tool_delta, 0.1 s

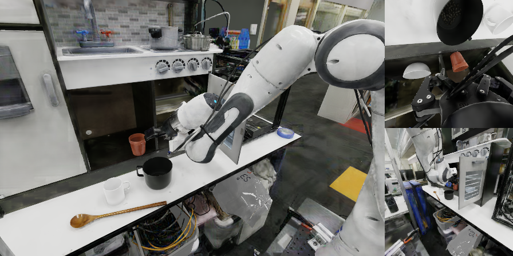R -144 428 673, -63 66 41, -71 -29 -64, 87. Camera 540, 2 49 87, 100 -4 0

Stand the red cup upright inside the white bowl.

R498522514500490473501
